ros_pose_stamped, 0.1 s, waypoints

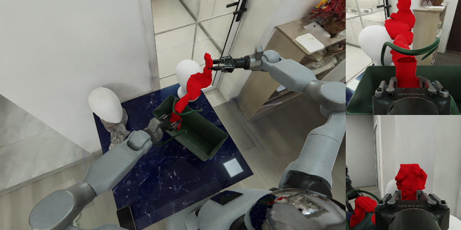R 640 -275 422, 40 91 -9, 92 -40 0, 33. L 517 -38 261, 38 -78 -50, -90 -43 -1, 47. Camera 136 164 1109, 42 -19 -89, -42 -91 0
right_pose: {position: {x: 0.6399, y: -0.2755, z: 0.4219}, orientation: {x: -0.619, y: -0.403, z: -0.564, w: 0.369}}
right_gripper: {position: 0.0328}
left_pose: {position: {x: 0.5167, y: -0.0378, z: 0.2606}, orientation: {x: 0.730, y: -0.463, z: 0.427, w: 0.264}}
left_gripper: {position: 0.0473}

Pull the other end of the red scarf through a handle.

right_pose: {position: {x: 0.6413, y: -0.2743, z: 0.3932}, orientation: {x: -0.621, y: -0.401, z: -0.564, w: 0.368}}
right_gripper: {position: 0.0007}
left_pose: {position: {x: 0.5084, y: -0.0216, z: 0.2611}, orientation: {x: 0.743, y: -0.470, z: 0.405, w: 0.252}}
left_gripper: {position: 0.0042}
